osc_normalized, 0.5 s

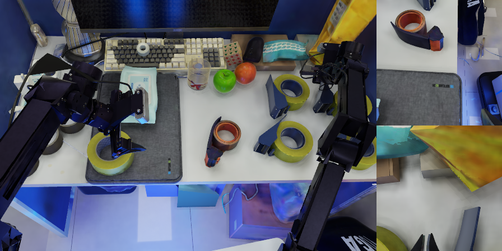R 557 -626 74, 61 -18 -78, -28 -96 0, 0. L 354 -1 220, -7 -72 -69, -99 10 0, 87. Camera -14 -3 858, 49 -15 -86, -20 -98 6

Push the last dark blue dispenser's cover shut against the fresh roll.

[-0.078, -0.251, -0.136, -0.005, -0.007, -0.256, 1.00, 0.000, 0.000, 0.000, 0.000, 0.000, 0.000, -1.00]
